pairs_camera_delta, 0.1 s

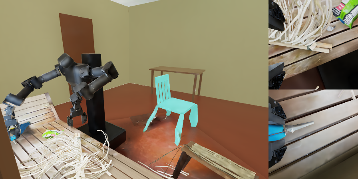R -1024 417 1191, 19 98 -9, -85 12 -52, 34. L -450 281 1117, -14 87 48, 84 -16 53, 69. Camera 790, 0 -96 -28

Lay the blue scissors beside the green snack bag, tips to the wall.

R: position x=+4 y=-1 z=+1 rotation rx=+0.0 ry=+0.2 rz=-0.2 grip=-8 | L: position x=+0 y=+0 z=+0 rotation rx=+0.0 ry=-0.1 rz=-0.1 grip=+1
